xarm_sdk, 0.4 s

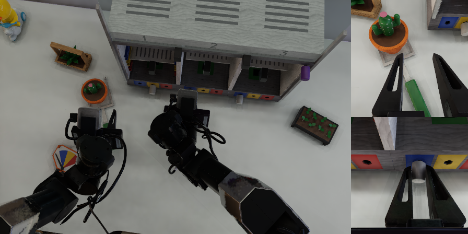R 423 54 28, 89 4 -44, 5 -100 1, 18. L 329 238 81, 87 7 -49, 9 -100 0, 36. Camera 147 42 855, 25 4 -97, 16 -99 0
right.set_servo_cartesian([422.8, 54.0, 27.8, 179.1, -63.6, 3.7])
right.set_gripper_position(155)
left.set_servo_cartesian([328.6, 237.7, 81.1, 179.8, -61.0, 5.1])
left.set_gripper_position(319)

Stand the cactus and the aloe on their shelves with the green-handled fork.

right.set_servo_cartesian([415.1, 52.9, 30.1, 179.1, -63.6, 3.7])
right.set_gripper_position(299)
left.set_servo_cartesian([293.6, 228.7, 45.7, 181.5, -63.0, 22.5])
left.set_gripper_position(367)
